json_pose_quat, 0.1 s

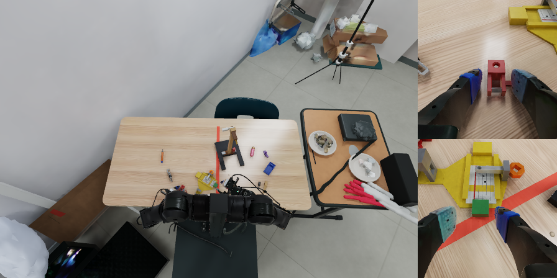R 200 -15 52, 42 76 -50, 87 -49 0, 39. L 185 204 16, 82 -46 -35, -49 -87 0, 30. Camera -160 24 1328, 46 2 -89, 4 -100 0
{"right": {"position": [0.200, -0.015, 0.052], "rotation": [0.254, -0.747, -0.439, -0.430], "gripper": 0.039}, "left": {"position": [0.185, 0.204, 0.016], "rotation": [0.143, 0.794, -0.208, 0.553], "gripper": 0.030}}

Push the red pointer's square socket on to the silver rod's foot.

{"right": {"rotation": [0.255, -0.746, -0.440, -0.430]}, "left": {"gripper": 0.032}}
